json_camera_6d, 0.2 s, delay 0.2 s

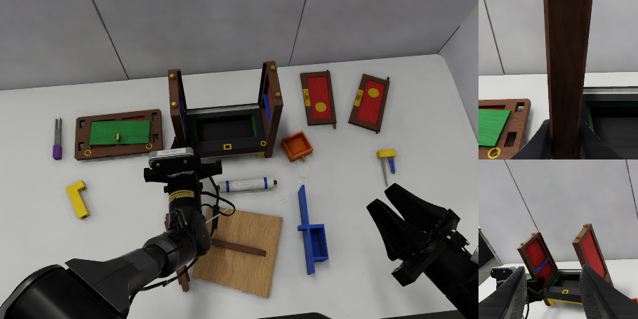R 195 55 472, -62 -73 28, 71 -38 59, 40. L -114 -32 722, -13 -77 63, 99 -10 9, 16. Camera 760, 1 -37 -93
{"right": {"position": [0.195, 0.055, 0.472], "rotation": [0.326, -0.565, -0.758, 0.710, -0.383, 0.591], "gripper": 0.040}, "left": {"position": [-0.114, -0.032, 0.722], "rotation": [0.008, -0.636, -0.772, 0.991, -0.097, 0.090], "gripper": 0.016}}

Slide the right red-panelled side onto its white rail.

{"right": {"position": [0.195, 0.055, 0.472], "rotation": [0.327, -0.566, -0.757, 0.709, -0.382, 0.592], "gripper": 0.040}, "left": {"position": [-0.118, -0.031, 0.727], "rotation": [0.016, -0.643, -0.766, 0.990, -0.098, 0.103], "gripper": 0.000}}
